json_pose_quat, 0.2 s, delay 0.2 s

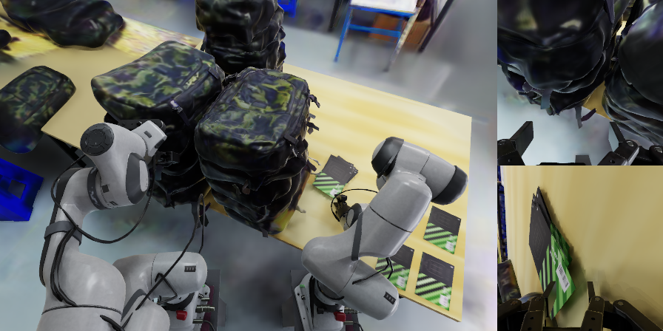R 428 -418 37, 81 3 -59, -59 -1 -81, 40. L 345 298 520, 44 -3 -90, 0 -100 3, 88. Camera -126 1 1250, 53 1 -85, 1 -100 -1
{"right": {"position": [0.428, -0.418, 0.037], "rotation": [0.329, -0.636, 0.624, -0.312], "gripper": 0.040}, "left": {"position": [0.345, 0.298, 0.520], "rotation": [0.017, 0.974, 0.005, 0.224], "gripper": 0.088}}

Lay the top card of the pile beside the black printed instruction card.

{"right": {"position": [0.436, -0.412, 0.033], "rotation": [0.335, -0.640, 0.614, -0.318]}}
